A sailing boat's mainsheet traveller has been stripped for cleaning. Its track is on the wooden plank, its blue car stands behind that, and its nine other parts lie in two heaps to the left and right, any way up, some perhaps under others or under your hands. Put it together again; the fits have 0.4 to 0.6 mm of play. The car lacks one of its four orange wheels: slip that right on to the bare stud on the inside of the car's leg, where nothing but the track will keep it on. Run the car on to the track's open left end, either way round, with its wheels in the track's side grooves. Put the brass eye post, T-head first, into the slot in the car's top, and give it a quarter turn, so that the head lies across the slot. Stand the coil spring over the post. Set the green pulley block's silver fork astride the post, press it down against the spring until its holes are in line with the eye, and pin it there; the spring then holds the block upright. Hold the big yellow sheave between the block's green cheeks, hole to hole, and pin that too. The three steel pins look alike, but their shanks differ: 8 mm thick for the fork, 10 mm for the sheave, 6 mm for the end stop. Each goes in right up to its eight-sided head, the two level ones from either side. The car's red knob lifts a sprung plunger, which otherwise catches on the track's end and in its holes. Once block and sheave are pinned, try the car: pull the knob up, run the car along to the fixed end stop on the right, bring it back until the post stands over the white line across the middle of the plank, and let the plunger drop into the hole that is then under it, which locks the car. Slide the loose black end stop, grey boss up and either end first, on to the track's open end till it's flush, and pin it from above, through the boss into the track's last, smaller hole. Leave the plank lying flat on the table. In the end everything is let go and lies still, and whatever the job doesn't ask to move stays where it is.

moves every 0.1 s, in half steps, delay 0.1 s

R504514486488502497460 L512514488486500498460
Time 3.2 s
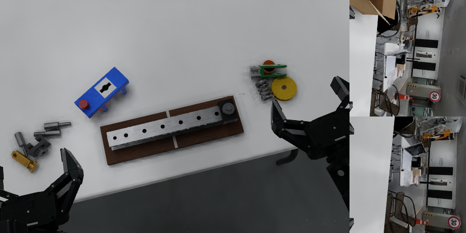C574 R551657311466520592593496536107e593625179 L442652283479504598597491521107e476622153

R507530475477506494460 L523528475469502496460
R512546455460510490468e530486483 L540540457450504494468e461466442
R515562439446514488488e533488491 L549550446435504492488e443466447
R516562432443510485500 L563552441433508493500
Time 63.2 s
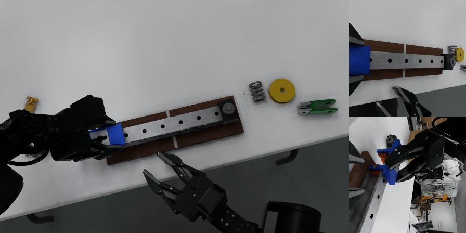C574 R488695281424517562563501578038e586630230 L470690294562577516525499403044e418606213

L517498506
L515498505
L515498505
L515498505
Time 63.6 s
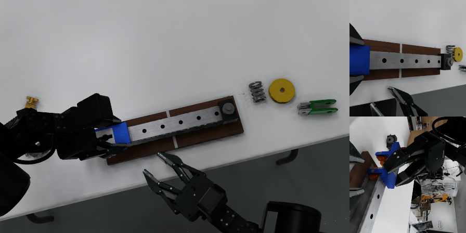C574 R488695281424517562563501578038e586630230 L472690295562577515525499403044e419607214

L515498505
L515498505
L517498506
L517498506
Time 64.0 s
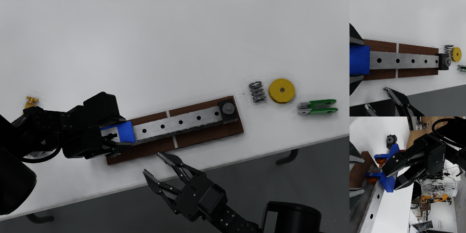C574 R488695281424517562563501578038e586630230 L475690296562577515525499403044e420608215

L515498505
L515498505
L515498505
L515498505
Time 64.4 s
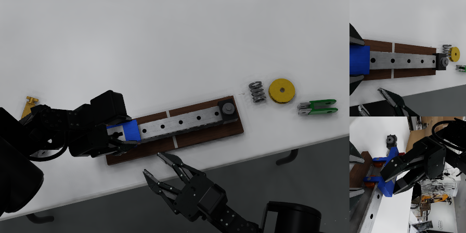C574 R488695281424517562563501578038e586630230 L477690296562577515525499403044e421608215

L517498506
L515498505
L500500500
L500500500
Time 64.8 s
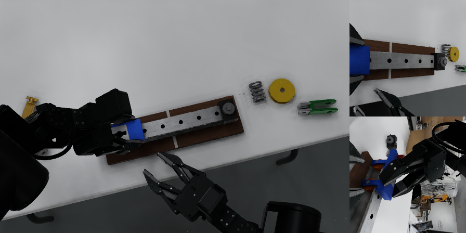C574 R488695281423517562563501578038e586630230 L479690297562577515525499403044e422609216

hold
hold
hold
L500500500499500502490
L498500499
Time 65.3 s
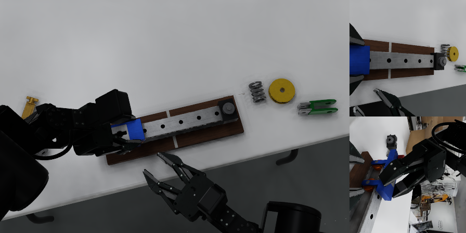C574 R488695281423517562563501578038e586630230 L479690297562577515525500403044e422608216

L504500500
L510500502
L512500503
L518500504
